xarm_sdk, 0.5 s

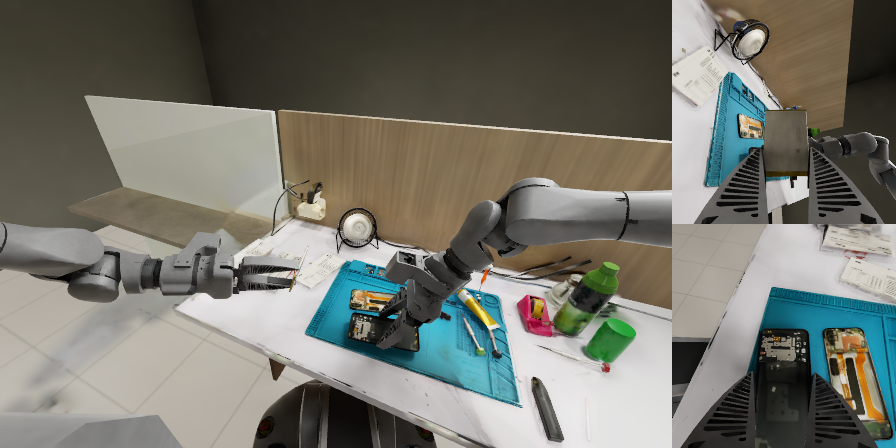R 179 -81 36, 10 45 -89, 98 -19 2, 74. L 212 133 167, 25 -94 -22, -23 -28 93, 59. Base. Camera -236 28 569, 86 1 -52, 1 -100 1
right.set_servo_cartesian([179.0, -81.5, 36.1, 178.9, -27.1, 79.7])
right.set_gripper_position(522)
left.set_servo_cartesian([212.1, 132.9, 166.6, 103.3, -16.5, 10.7])
left.set_gripper_position(416)
base.move(0.0, 0.0, 0.0)

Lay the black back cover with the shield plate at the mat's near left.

right.set_servo_cartesian([178.0, -82.4, 24.3, 177.6, -26.2, 80.4])
right.set_gripper_position(476)
left.set_gripper_position(372)
base.move(-0.3, 0.1, 0.0)
